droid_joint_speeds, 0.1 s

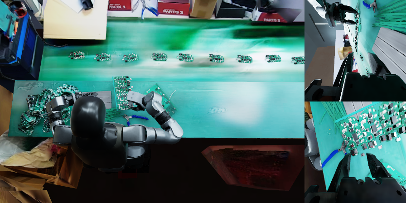R joints -12 -55 11 -38 8 55 67, 192 -120 62, 9 55 -83, 97 -24 -6, 37. L joints -17 22 20 11 31 -90 -61, 228 68 96, 30 -90 -31, -7 31 -95, 33. Camera -197 -206 1360, 30 0 -95, -1 -100 0

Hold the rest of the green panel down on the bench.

[-0.24, 0.27, 0.20, 0.01, 0.02, 0.30, -0.14, 1.00, 0.03, 0.04, -0.05, -0.10, 0.18, 0.08, 0.24, 0.61]
